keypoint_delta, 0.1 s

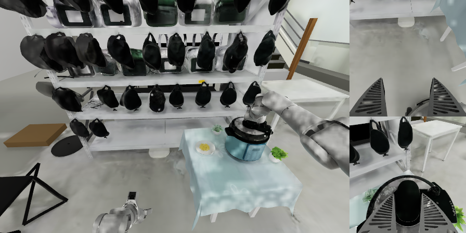R 500 531 767, 34 70 63, 88 0 -48, 65. L -208 856 376, -1 87 49, 100 2 0, 119. Base. Camera 808, -1 54 84, 100 2 0

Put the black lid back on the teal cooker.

R499501499521503486477502511 L500499500500501501500501501 B500500500
